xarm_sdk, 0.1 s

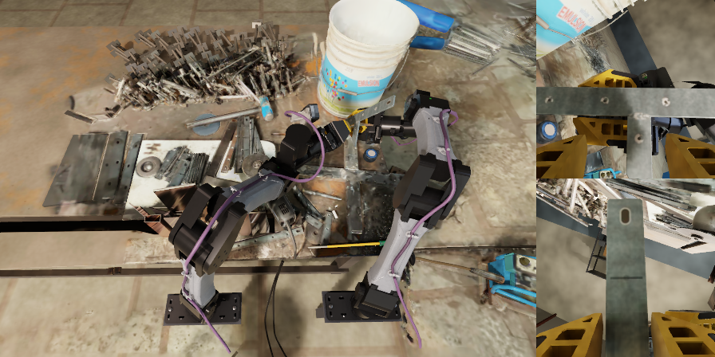R 476 -211 197, 32 91 -28, -91 21 -34, 27. L 425 -161 240, 61 -79 -3, -37 -32 87, 47. Camera -41 41 810, 48 -1 -88, -1 -100 0
right.set_servo_cartesian([475.9, -211.4, 196.6, -129.6, 63.5, -55.7])
right.set_gripper_position(245)
left.set_servo_cartesian([424.8, -161.4, 239.5, 92.2, -29.1, 36.3])
left.set_gripper_position(426)

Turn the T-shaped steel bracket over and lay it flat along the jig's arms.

right.set_servo_cartesian([475.0, -210.6, 198.5, -129.2, 64.1, -55.4])
right.set_gripper_position(0)
left.set_servo_cartesian([427.2, -164.3, 251.1, 89.2, -29.4, 38.3])
left.set_gripper_position(419)
